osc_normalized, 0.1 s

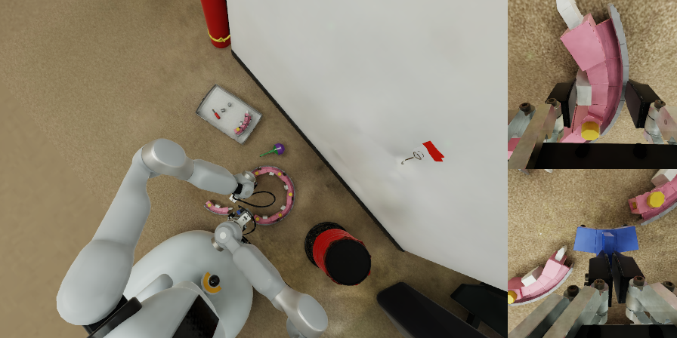R 234 84 98, 11 0 -99, -1 -100 0, 8. L 389 195 21, 16 3 -99, -22 98 -1, 47. Camera 382 164 1267, 4 5 -100, 76 -65 0

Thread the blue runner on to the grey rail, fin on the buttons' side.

[0.003, -0.002, -0.028, 0.000, 0.000, 0.000, 1.00, 0.000, 0.000, 0.000, 0.000, 0.000, 0.000, 0.58]
